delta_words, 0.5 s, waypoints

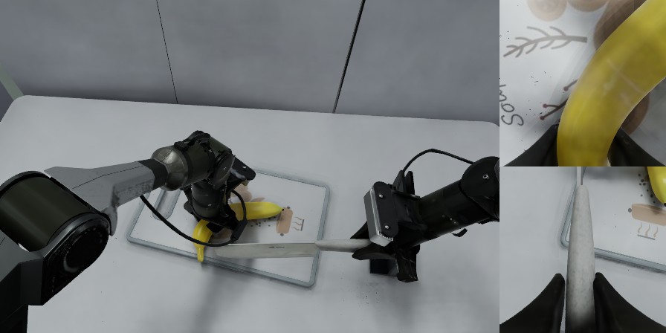R 174 584 255, -56 83 2, 1 -1 100, 18. L -74 682 346, -6 100 1, 74 5 -67, 34. Camera 710, 0 82 58, 100 0 0

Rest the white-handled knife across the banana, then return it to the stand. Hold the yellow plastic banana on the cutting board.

R right 0 tipaway 0 close 18 L right 8 up 1 near 4 tipaway 2 ccw 13 tipright 1 open 24
